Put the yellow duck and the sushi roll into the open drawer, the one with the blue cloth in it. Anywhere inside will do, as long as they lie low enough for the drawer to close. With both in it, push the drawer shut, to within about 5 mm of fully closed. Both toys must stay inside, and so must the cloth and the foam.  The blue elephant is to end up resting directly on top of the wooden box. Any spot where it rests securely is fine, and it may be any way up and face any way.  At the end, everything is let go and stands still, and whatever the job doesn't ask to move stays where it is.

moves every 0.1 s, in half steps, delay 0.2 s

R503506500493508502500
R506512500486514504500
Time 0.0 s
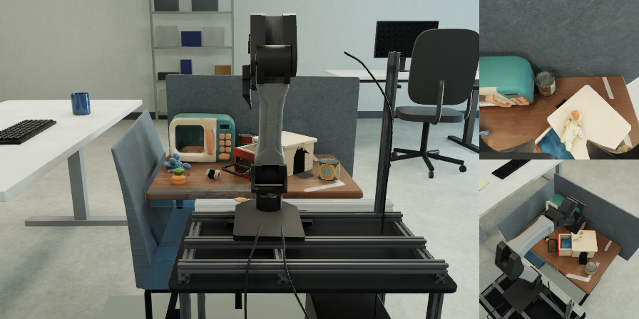C516 R519552567501569572600501498073

R513528498468532507500
R521558491447548510500
R524582478432556513500
R524594463426556513500
R520578452436546511500
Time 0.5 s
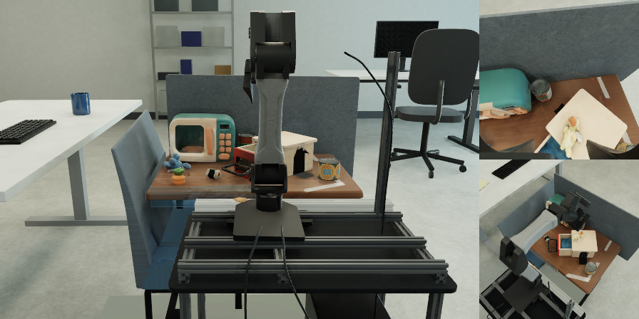C516 R521551572509575565598504482073

R516560450447538507500
R513544454461526503500
R510536461470518501500
R507534467476512501500
R506532471479508500500
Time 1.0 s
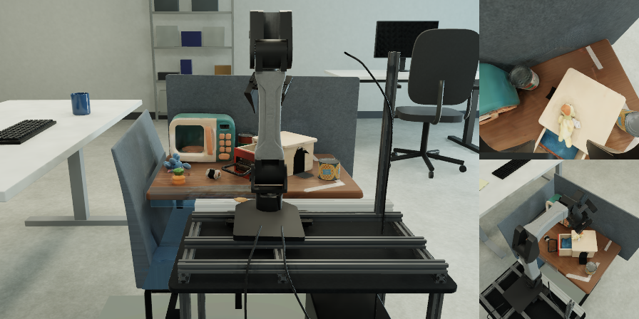C516 R522557569515587546593503463073

R506532474479506500500
R507532477480506499500
R507528480482504500500
R504520485487504500500
R503510490494502500500
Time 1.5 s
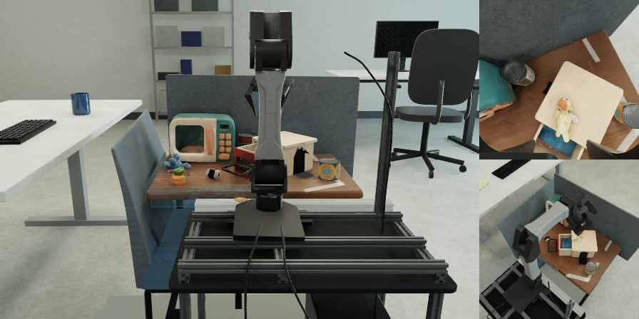C516 R523559567516590540592501460073

R501502496
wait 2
R500512503
R502526507500502500500
R505544512500504500500
R507558522
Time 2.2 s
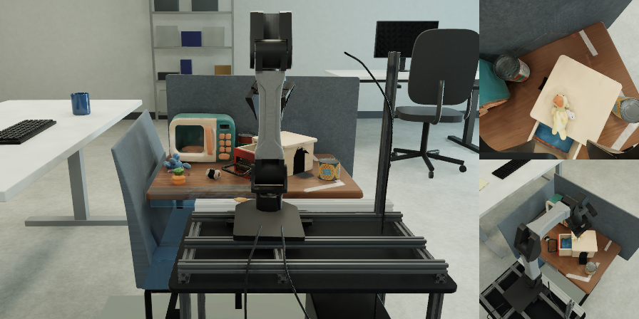C516 R523561565517592536591499459073

R508558533506504500500
R509556542508502499500
R508546543511502499500
R508538541511500499500
R506530536511500499500
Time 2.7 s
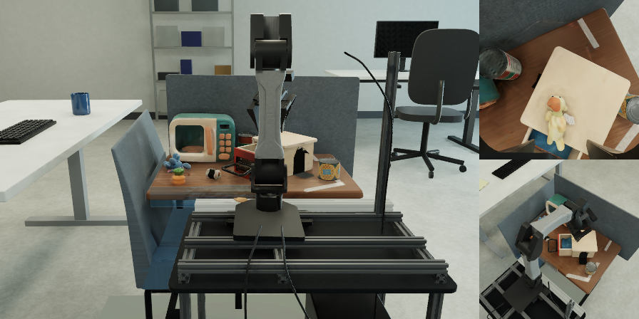C516 R525571565517593532590498457073

R506524534508500499500
R502520528508498499496
R502516523508498499500
R502512520506498500491
R501510517506498500500
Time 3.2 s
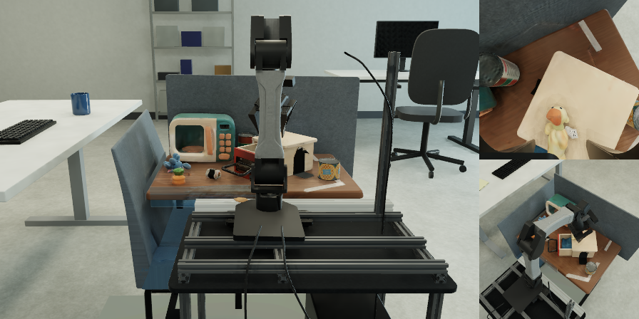C516 R525574568518592534590499456066

R501510517506498500491
R501510517506498500500
R500510516506498500492
R499508510
R500506506500498500460
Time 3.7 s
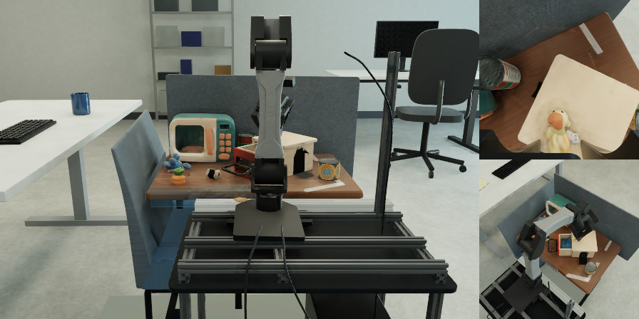C516 R526574570518592536590500456055

R500502503500498500460
R500500500500498500462
R498498499500498500481
R498498499500498500481
R500498497500500500481
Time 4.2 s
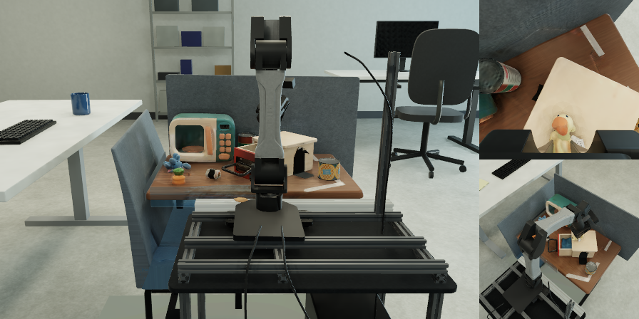C516 R526575571518591536590500456019

R495480493
R492462488
R485450477501472493490
R476438466501446483490
R466430453505418473490
R454428443507400470490
R453450431504390467490
R458472432503388463490
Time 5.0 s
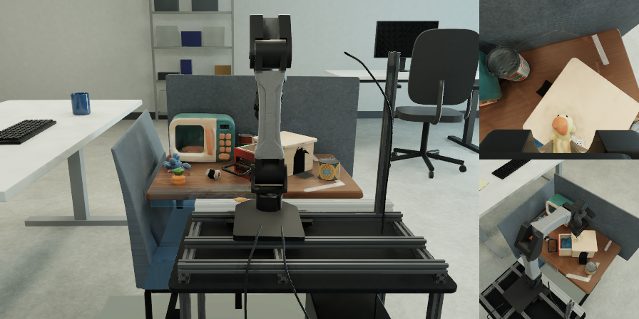C516 R523569567515589543599490486019

R466502447500394466490
R470516467505398470490
R479516490508418478490
R483508504511432483490
R483492514514454493490
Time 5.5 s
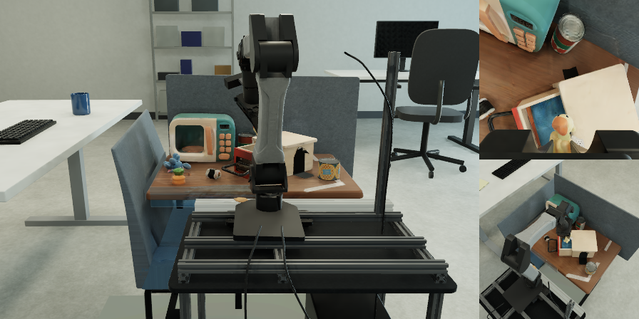C516 R519572555505589545585473546019

R481480516514470499490
R482476511513482503490
R484478507510488503490
R485478503510492503490
R486480501509494505490
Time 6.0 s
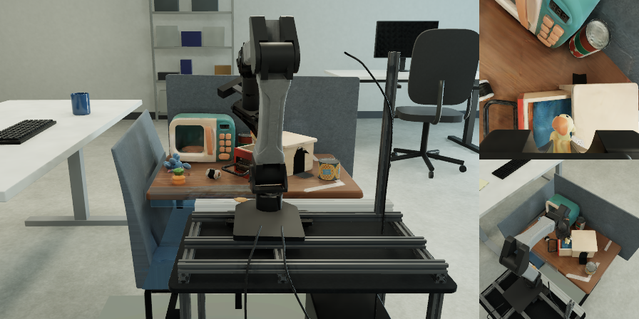C516 R519573557500588547574468559019

R487482500507496504490
R490490499
R496500499
R498502499
hold
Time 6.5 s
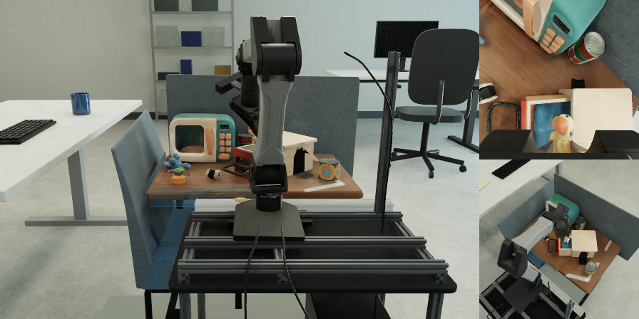C516 R517570557497586551573467560019

hold
R500514500
R502526501
R502536501
R502540501500500500490
R502540507
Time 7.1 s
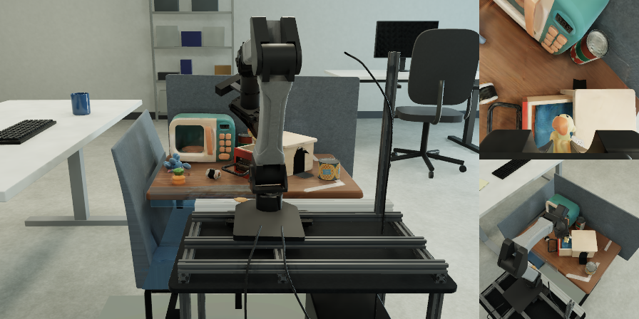C516 R517574557497587550573467560019

R502540510
R505534515
R510532519503498500490
R513532522
R519534521
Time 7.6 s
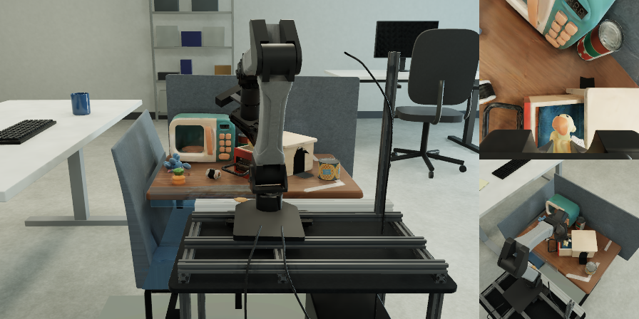C516 R517580557497586551572467561019

R519534518
R515530513
R511522509
R509518505
R504516501496500499517
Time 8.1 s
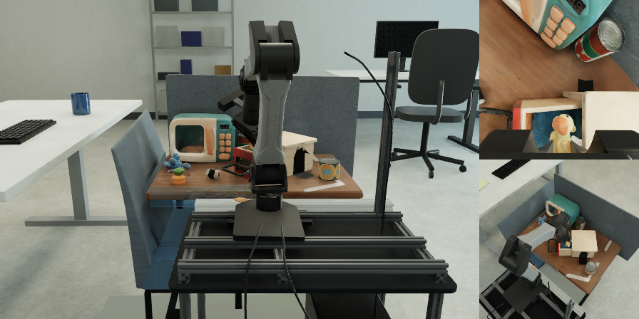C516 R519583559496585552572466561019

R501518496494502500518
R501518493493502499517
R502518494493502499500
R504516495494502500500
R504516495494502500500
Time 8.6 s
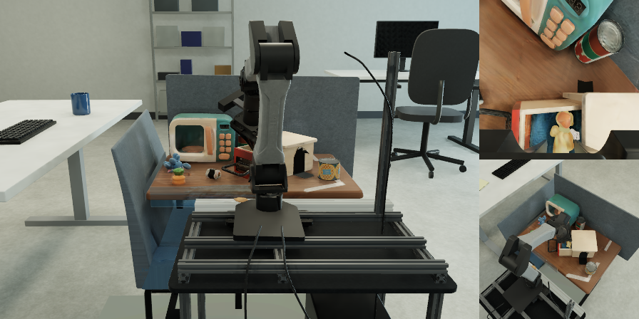C516 R518584560496585552572466561036

R504516495494502500500
R504514495496502499500
R503514497
R503512497
R503508500
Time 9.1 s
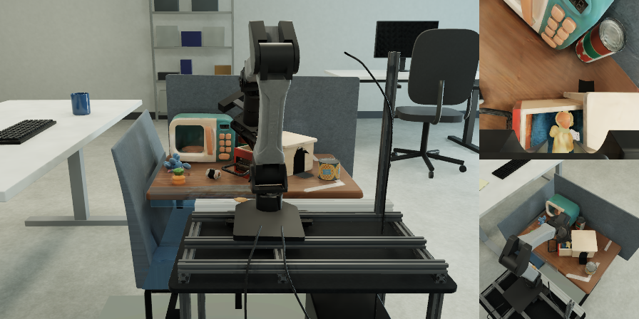C516 R518585559496586552572467561036

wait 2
R502482501
R502466501
R502442501
R502420501
R487402494493494502505
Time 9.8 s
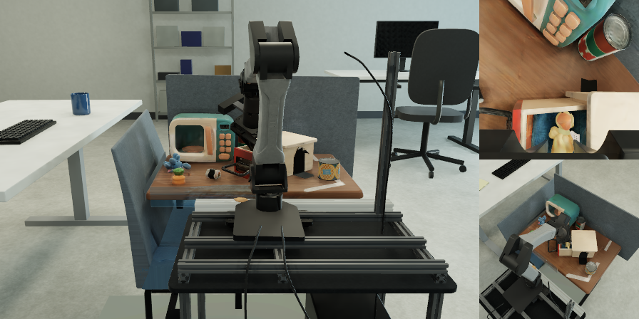C516 R518585559496586550572467562036

R473398480485484503505
R436402464476474503511
R402416446468464504507
R374456422456458505512
R371484411451460505507
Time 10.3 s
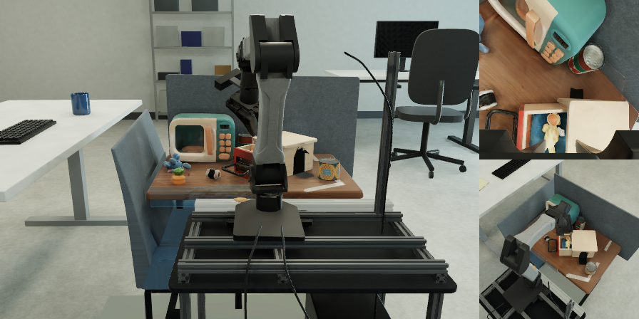C516 R510565562489586549566469568048

R397536418449464504512
R418574433452468504507
R452590451459474505510
R474596465465476504505
R484574479476478506505
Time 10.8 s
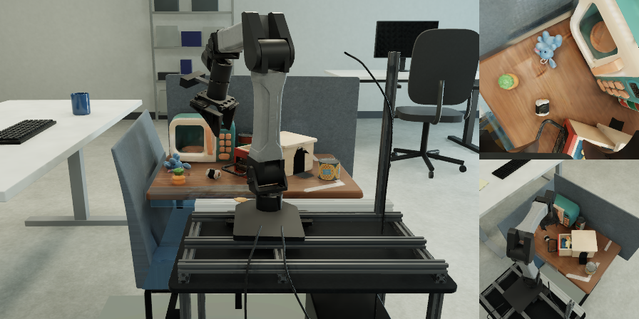C516 R489572552477595521547492588062

R483550496488480508500
R485520505498484509500
R489504509502490507500
R494498508503494505500
R496498505502496504500
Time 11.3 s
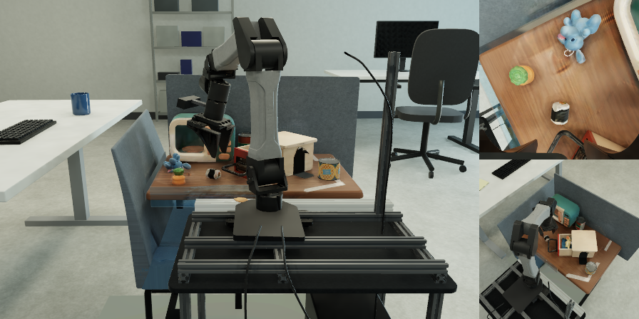C516 R487583549475596507538503592066

hold
hold
hold
hold
hold
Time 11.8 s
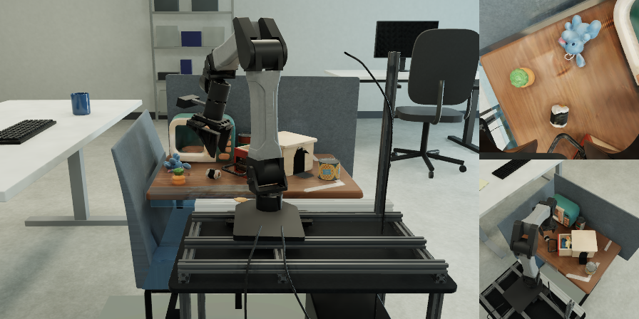C516 R486583549473596507537503593066

hold
hold
R497514500500498500500
R492528501
R486548501500496503500
R482560503499494504500
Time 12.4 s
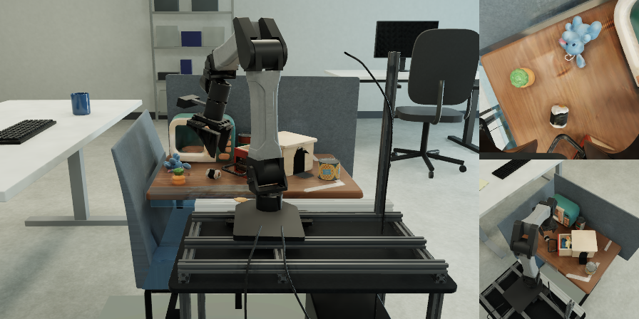C516 R486584549472596507536503593066

R479560506
R475554511
R476544513506498502500
R474536512506498502500
R479526509
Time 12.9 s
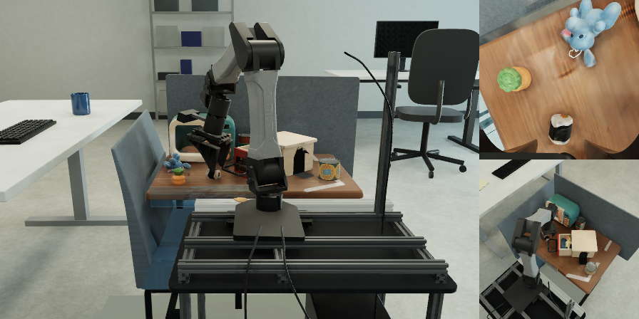C516 R485595549472596505535506594066

R484520507
R487512502502500501496
R490510499
R490508497498500499492
R491506495
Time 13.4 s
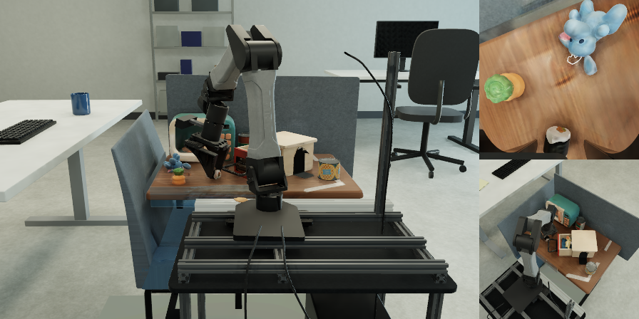C516 R483599551470595507534504594059

R492506494498500499493
R491504495498500499495
R494504495498502499494
R497504497
R500502500500504500460
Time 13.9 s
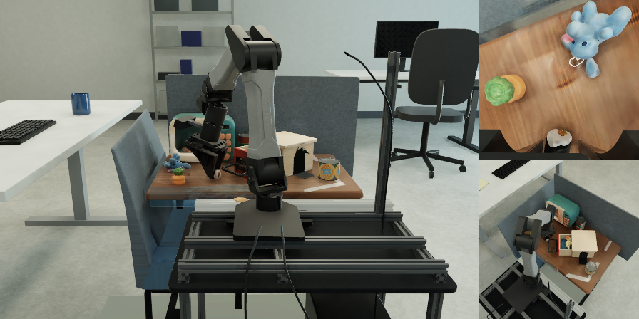C516 R482599550470595506533504594051

R502500501500502500460
R502500501501502498466
R503500500501500498471
R503500500501500498471
R503500500501500498471
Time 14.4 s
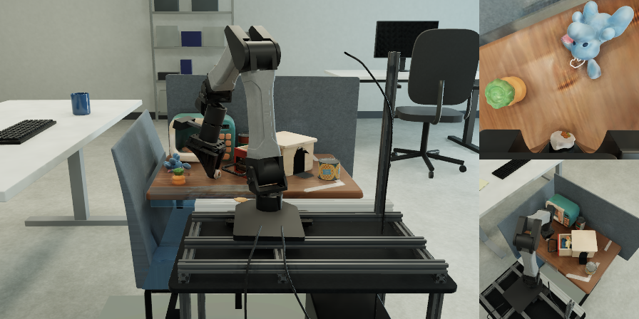C516 R482600550470595506534504594030

R496492505
R489486509
R482478511
R476472516
R475466520
R479462519
R491458511
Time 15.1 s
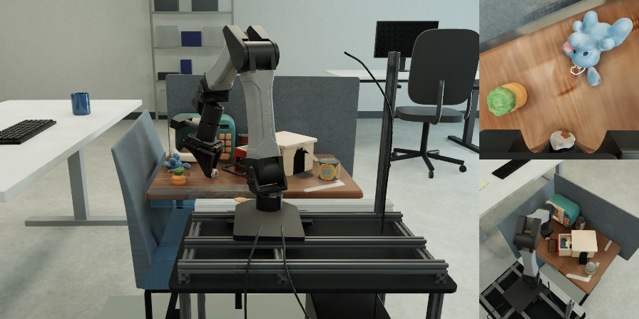C516 R478598552470595508533503594030

R497454503495502496490
R504448498494500495490
R505444494494500495490
R506440492494506495490
R508440491495512496490
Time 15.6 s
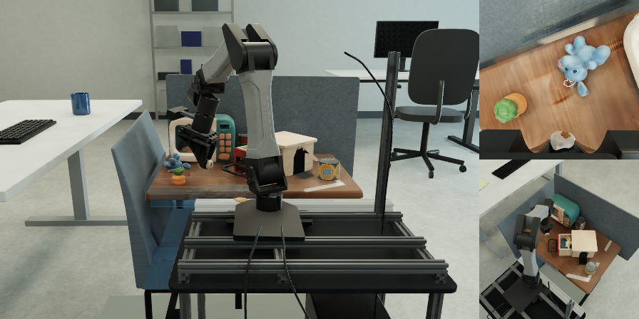C516 R476591555469595509534503594030

R516430490495538496490
R524418494497562495490
R542406497498588496490
R560394501503604497490
R579398499505614497490
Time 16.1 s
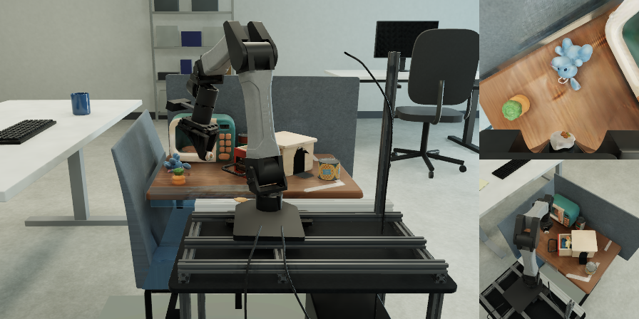C516 R476585554474596511554505584030

R595408499504622495490
R602424497501622496490
R602434495501622496490
R602438495501622496490
R600438493504622495490
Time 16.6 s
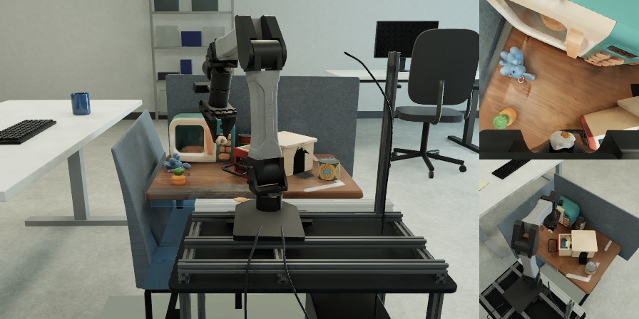C516 R491574556490596525596503528030

R600448493505620497490
R601458492505620497490
R586480489505612497490
R568500487504604495490
R543510484504584495490
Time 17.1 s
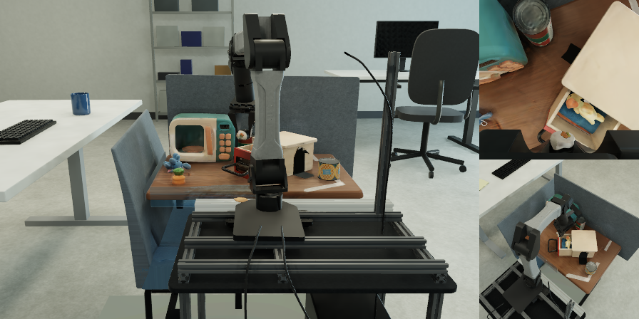C516 R508571557512596525590500456030

R528518479501568496490
R519506484500546497490
R516494490503528497490
R515488492503516497490
R515488489500510497490
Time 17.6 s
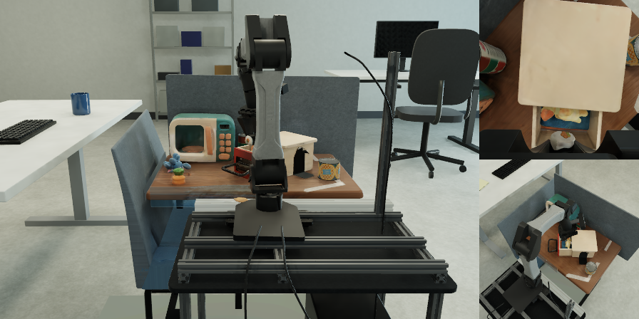C516 R511575556522596519567499426029

R515488489500506497490
R515488489
R513488488
R508490488
R503490490
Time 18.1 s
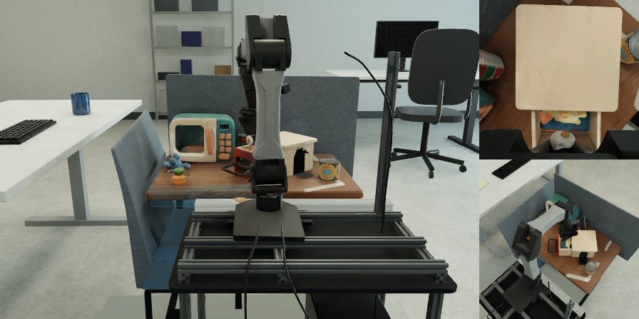C516 R512575556524595519564499423029

R501492493
R500496497
hold
hold
hold
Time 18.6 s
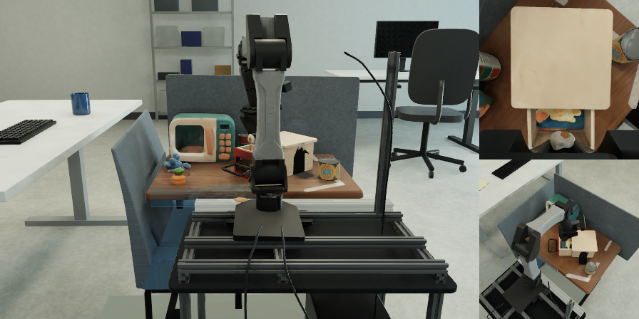C516 R513574555524595518564498423029

hold
R500510503
R500522503
R502534504
R501542508
R500542518507500501490
R499542526509500502490
R498542527509500502490
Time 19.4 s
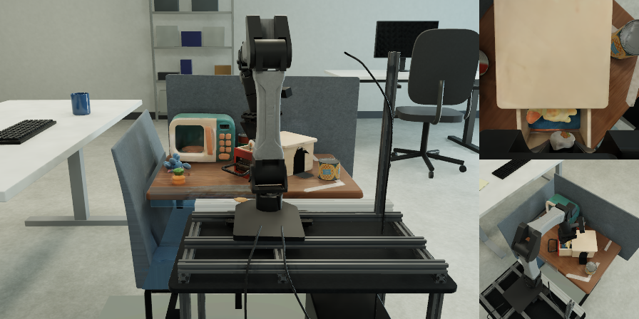C516 R514579552525596514564495423029

R496546523506500502490
R495540522507498504490
R493536523506498502490
R493528523506498502490
R493520523506498502490
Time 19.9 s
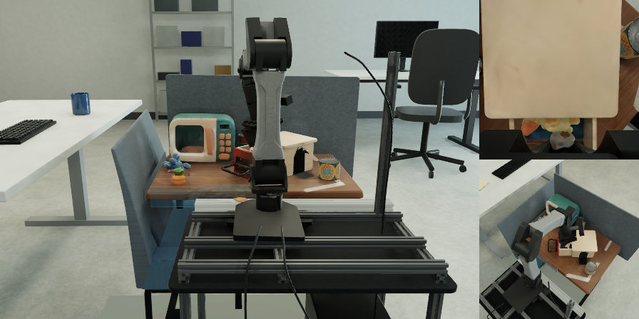C516 R514584552526595516563496423029

R493520520505498504519
R494520519503498503519
R494520516503498503518
R494518516
R494518513
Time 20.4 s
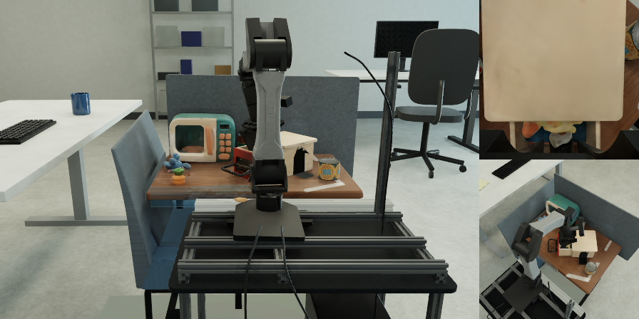C516 R514585554525595518563497423049

R495514509
R496510505
R497504500
hold
R498482499
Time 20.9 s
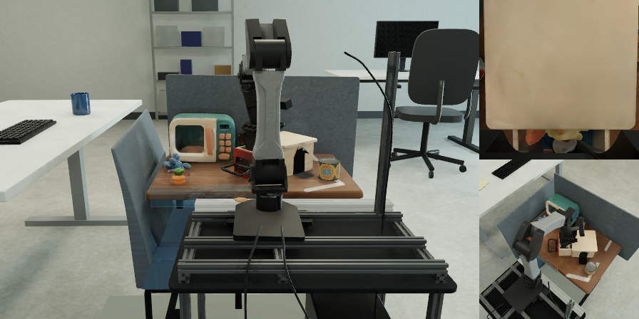C516 R514587556525595519563499423047

R498466499
R498442499
R498418499
R484398481501500496500
R470388458502500491500
R440430420503500487500
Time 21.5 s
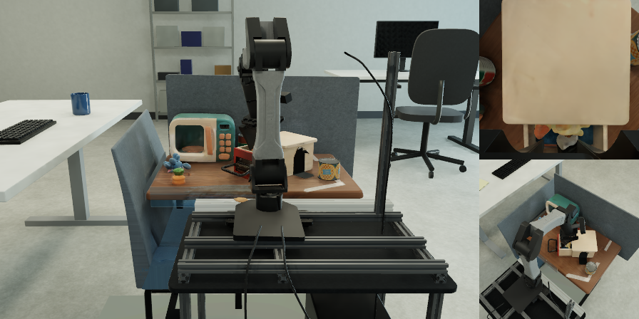C516 R513579558525594522563501423047

R419464394507502485500
R420512384510506482500
R431550386507512480500
R455572414510518479500
R468576442517520483500
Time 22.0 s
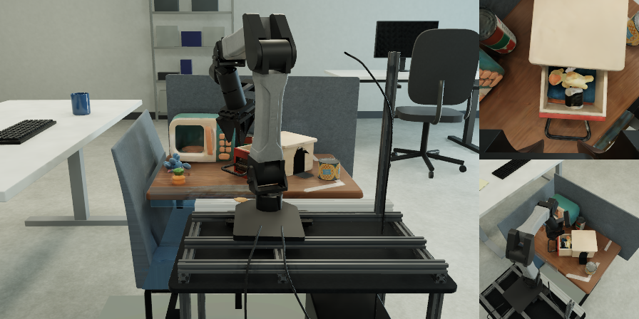C516 R495578542529592526570498428047

R487560478523518488500
R492546506525516492500
R493520523523512498500
R494504526518508500500
R496494520516506500500
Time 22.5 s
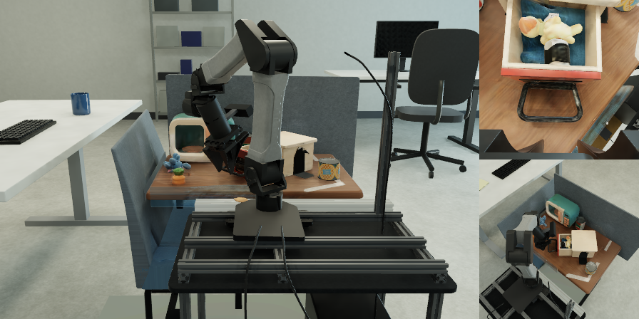C516 R491592532539589526565494425047

R498492514513504498500
R502494510510504498500
R502494507508502496500
R502494504505502497500
R500494503
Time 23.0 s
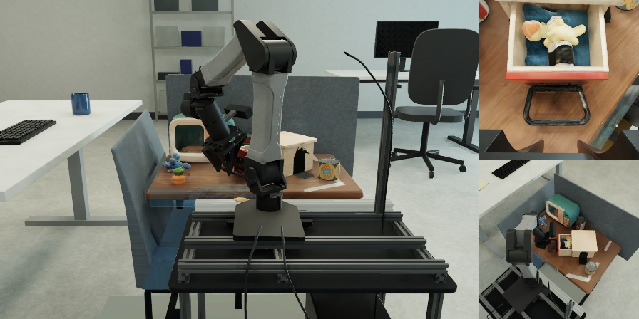C516 R491592534539587530564498423047

R502496501
hold
hold
hold
hold
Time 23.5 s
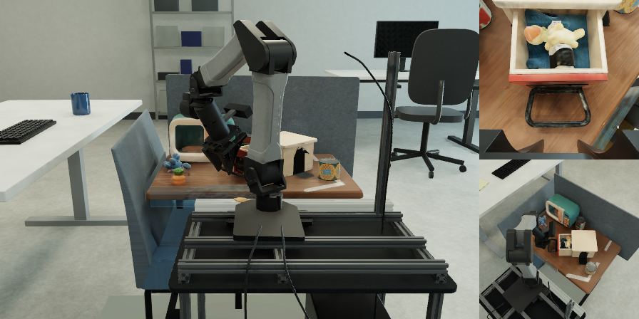C516 R491592535540586531563499423047

R500512500499496502500
R500526503
R519530518
R537530534499494502500
R551520551
R556514558499492502500
R554510559500490500500
R554510559500490500500
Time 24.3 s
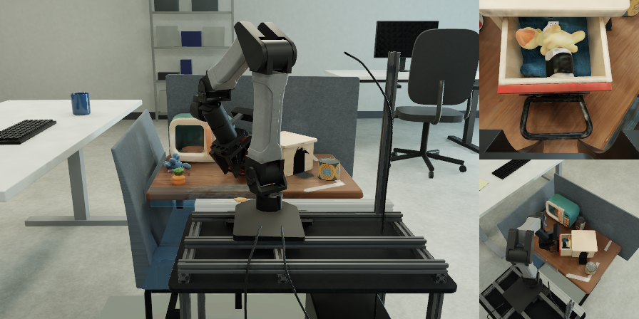C516 R498595540540587530562499422047

R544510550500490500500
R535510543499490502500
R527508536499490502500
R523506535499490502500
R523504535499492502500
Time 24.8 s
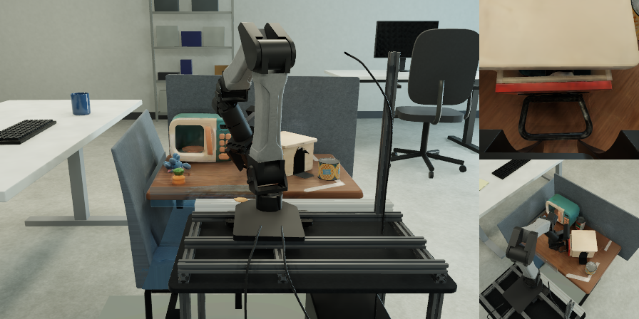C516 R507596548540586531563498422047

R520502535500492503500
R512498532500494503500
R505496528503494503500
R499496523503494503500
R497496521503496503500
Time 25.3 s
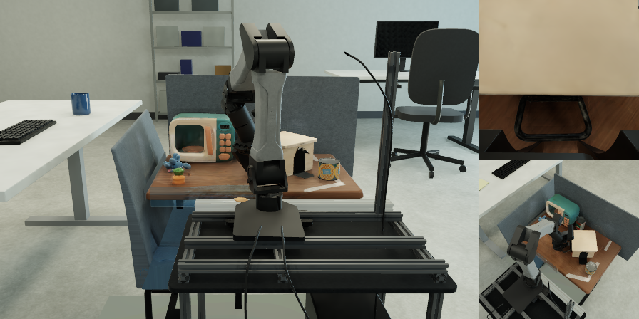C516 R511597550540587529564497423047

R497496521505496504500
R497496521505498504500
R497494521505498504500
R496496520505498504500
R496494517506500502500
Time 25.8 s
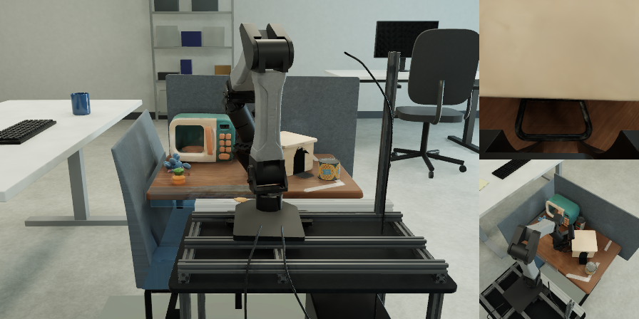C516 R511597550539587529565496424047

R497494516506500502500
R497494516506500502500
R498494514507500501500
R498496514506502500500
R498496514506502500500
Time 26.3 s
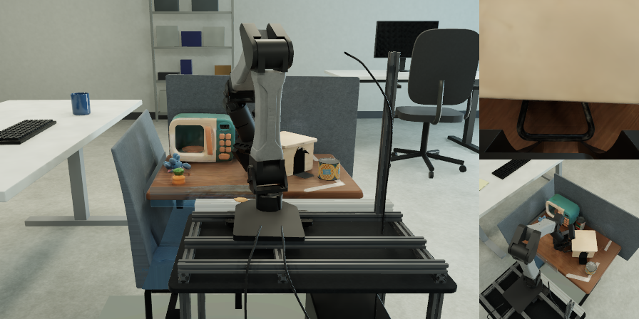C516 R511597551538588529566496425047

R498494514506502500500
R500494513507502501500
R498494514507502501500
R498496514507502501500
R500494513507502501500
R500496513507500501500
R500496513507500501500
R500496513507500501500
R481486497507500501500
R465476483506500500500
R434464486508480499500
R414456477505458497500
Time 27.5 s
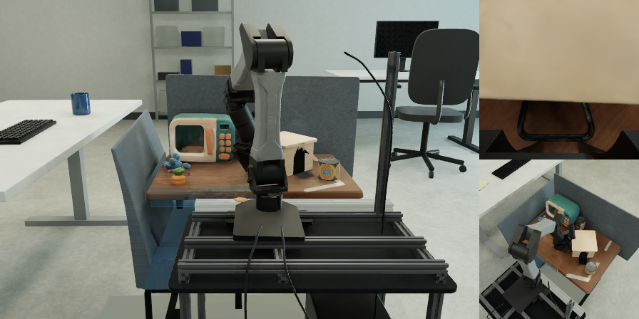C516 R510597552538587531565498424047

R409460462498436490507
R413468455491420482507
R414472459490410478510
R416474463489404475505
R414476466491400474509
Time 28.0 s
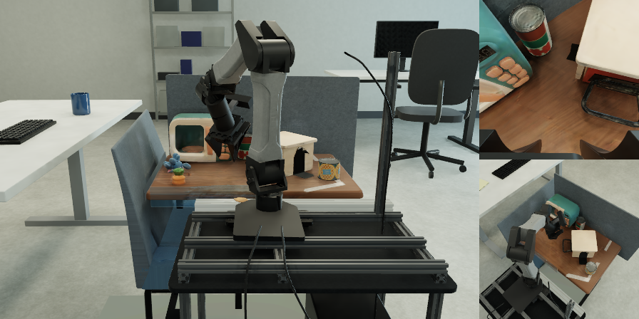C516 R487587559521580556588509454054

R410480463491396474506
R406492462489394472509
R405504464488392471505
R414530466486398467508
R422552465486402467500
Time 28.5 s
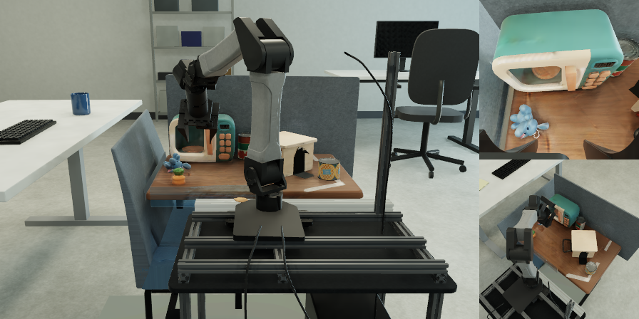C516 R466575564491571570600504509068

R453570457482420469505
R475578452479432472500
R494568448478452476500
R505562444477466478500
R515560439476478479500
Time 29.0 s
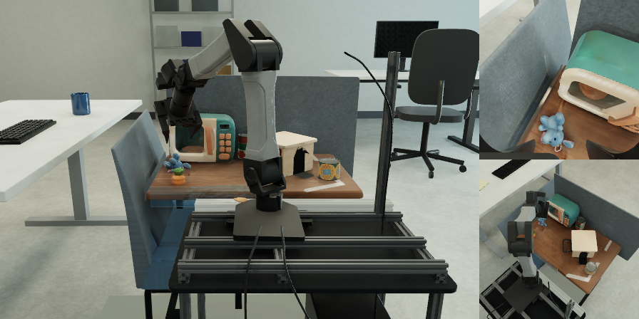C516 R453577569469568566588494547072

R520564436473482480500
R523566436471486478500
R524566434470486480500
R529566438471490478500
R531564439471492478500
